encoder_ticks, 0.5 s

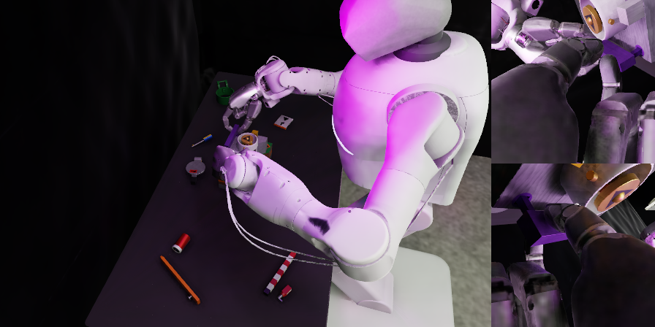R joints 26 -17 64 103 -125 36 -24, 474 -26 151, 8 49 -87, -99 13 -2, 12, tips -45 -83 197, -44 -102 196, -28 -77 98, -6 -78 91, 12 -85 82. L joints 58 -66 23 105 -55 14 -12, 423 110 198, -22 -80 -56, 92 2 -39, 5, tips -42 90 191, -42 101 190, -26 79 99, -6 81 93, 13 87 83. Camera 227 890 994, 16 -67 -72, -97 -22 0
2342,1858,2773,3218,621,2460,1779,12,-45,-83,197,-44,-102,196,-28,-77,98,-6,-78,91,12,-85,82,2707,1302,2310,3247,1419,2204,1906,5,-42,90,191,-42,101,190,-26,79,99,-6,81,93,13,87,83

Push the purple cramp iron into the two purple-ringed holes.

2334,1868,2779,3206,600,2458,1796,0,-45,-83,197,-44,-102,196,-28,-77,98,-6,-78,91,12,-85,82,2707,1302,2310,3247,1419,2204,1906,5,-42,89,191,-42,101,190,-26,79,99,-6,81,93,13,87,83
